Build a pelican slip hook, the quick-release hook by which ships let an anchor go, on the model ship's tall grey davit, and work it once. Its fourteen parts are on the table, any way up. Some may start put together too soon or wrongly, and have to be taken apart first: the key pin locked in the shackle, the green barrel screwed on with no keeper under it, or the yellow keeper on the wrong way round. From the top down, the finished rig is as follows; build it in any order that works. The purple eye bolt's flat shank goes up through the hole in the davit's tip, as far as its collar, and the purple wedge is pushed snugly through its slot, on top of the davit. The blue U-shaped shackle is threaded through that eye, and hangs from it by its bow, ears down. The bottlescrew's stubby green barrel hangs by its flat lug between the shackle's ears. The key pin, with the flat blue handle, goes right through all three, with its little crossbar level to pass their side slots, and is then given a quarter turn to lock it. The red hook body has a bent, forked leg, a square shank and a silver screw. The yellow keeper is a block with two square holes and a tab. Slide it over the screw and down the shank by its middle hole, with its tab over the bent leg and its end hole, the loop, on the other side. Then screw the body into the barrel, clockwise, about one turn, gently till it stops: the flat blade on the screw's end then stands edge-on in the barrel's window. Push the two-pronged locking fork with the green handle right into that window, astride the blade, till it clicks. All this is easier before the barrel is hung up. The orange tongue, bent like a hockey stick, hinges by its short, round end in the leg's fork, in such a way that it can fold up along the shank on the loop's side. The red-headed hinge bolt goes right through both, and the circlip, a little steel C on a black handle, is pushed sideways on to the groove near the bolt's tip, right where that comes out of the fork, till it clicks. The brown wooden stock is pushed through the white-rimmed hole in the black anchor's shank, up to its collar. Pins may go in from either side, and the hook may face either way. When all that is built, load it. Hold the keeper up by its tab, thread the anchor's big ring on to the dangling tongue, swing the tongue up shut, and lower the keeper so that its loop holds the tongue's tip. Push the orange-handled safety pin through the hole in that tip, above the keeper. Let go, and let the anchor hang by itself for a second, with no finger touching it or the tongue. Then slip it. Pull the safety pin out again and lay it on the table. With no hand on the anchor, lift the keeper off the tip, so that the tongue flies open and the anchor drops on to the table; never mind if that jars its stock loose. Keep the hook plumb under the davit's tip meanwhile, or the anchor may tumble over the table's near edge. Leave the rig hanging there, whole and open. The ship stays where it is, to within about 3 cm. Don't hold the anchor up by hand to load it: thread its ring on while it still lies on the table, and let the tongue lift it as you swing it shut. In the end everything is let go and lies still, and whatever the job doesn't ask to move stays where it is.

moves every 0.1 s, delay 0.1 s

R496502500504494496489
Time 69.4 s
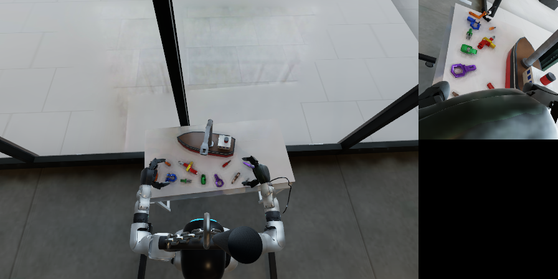C565 R539742327413545520499459591097e562724254 L447742325591529531481463591094e429728251

R491503499508489491489
R488505498510485487486
R487507498510484486489
R487507498510483486486
R488508498510483486489
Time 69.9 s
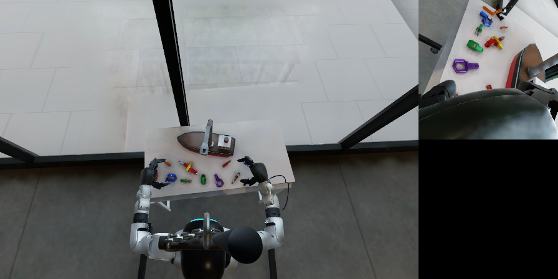C565 R535742327417554512479449583082e562724257 L447742325591529531481463591094e429728251

R488508497511483486485
R488507498511484486490
R487508497510484486486
R487508497510483487490
R487509497510483487486
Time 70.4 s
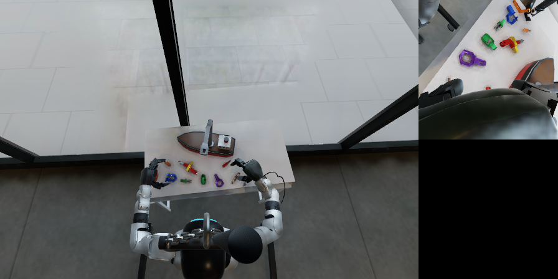C565 R529745327427569503450444565063e560722264 L447742325591529531481463591094e429728251

R488510497510483487490
R488509497510484486486
R487509497510484486490
R487508498510484486486
R487508499510484487490
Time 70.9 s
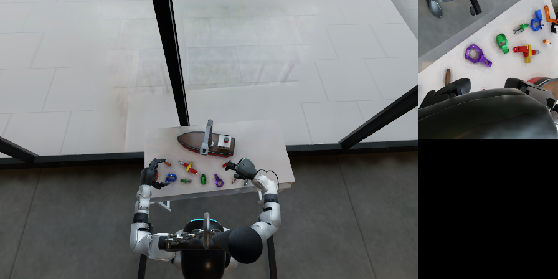C565 R524747326442581500426447541044e559720271 L447742325591529531481462591094e429728251

R488510498510483487488
R488510498510483487491
R488509499510484486494
R488510498510484486500
R487508499511484486500
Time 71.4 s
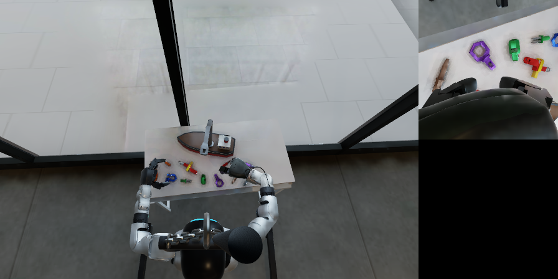C565 R518751325460592501409460510030e556718277 L447742325591529531481462591094e429728251

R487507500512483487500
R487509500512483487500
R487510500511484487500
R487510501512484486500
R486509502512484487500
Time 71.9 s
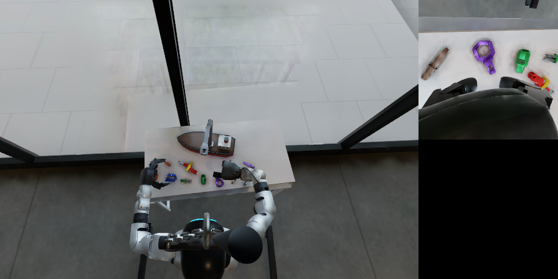C565 R513755325476597509404478482030e553716281 L447742325591529531481462591094e429728251

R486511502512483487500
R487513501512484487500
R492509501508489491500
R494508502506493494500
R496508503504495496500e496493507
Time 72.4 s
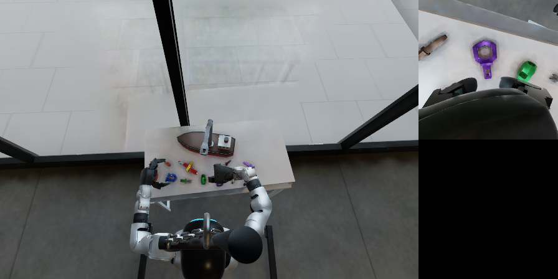C565 R508759325488598518408496462029e550716284 L447742325591529531481462591094e429728251

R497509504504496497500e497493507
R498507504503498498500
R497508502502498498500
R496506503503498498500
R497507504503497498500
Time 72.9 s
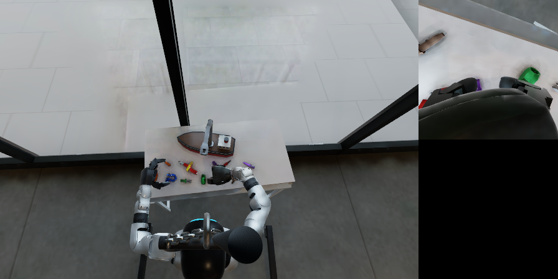C565 R507763325491597520409500458029e548715286 L447742325591529531481462591094e429728251

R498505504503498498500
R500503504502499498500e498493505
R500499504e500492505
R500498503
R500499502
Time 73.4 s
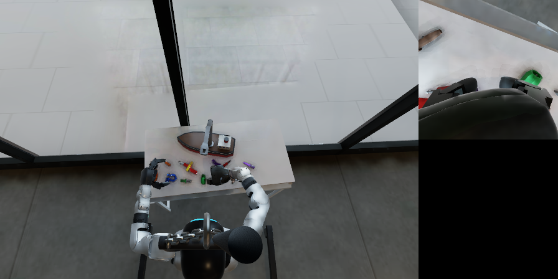C565 R507766325492597522410503456029e547714287 L447742325591529531481462591094e429728251

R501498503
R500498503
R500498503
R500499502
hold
